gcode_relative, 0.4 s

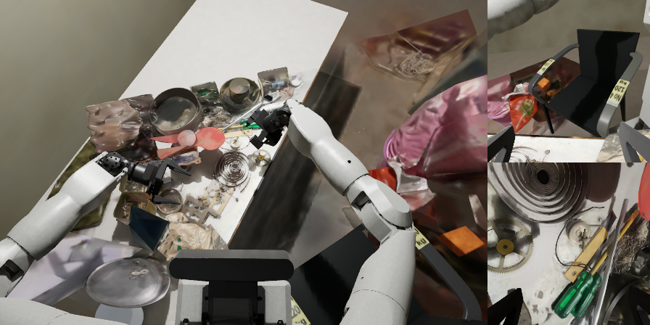R 730 -42 128, 12 49 -87, 50 72 48, 89. L 448 182 283, -27 -94 -22, -94 31 -17, 89. Camera 54 -28 1281, 43 2 -90, 2 -100 -2

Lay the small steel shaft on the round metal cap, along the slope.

T1 G91 G1 X1.8 Y-1.2 Z-1.3 A-0.5 B0.0 C0.1 S89.8
T2 G91 G1 X0.0 Y0.0 Z0.0 A0.0 B0.0 C0.0 S89.6
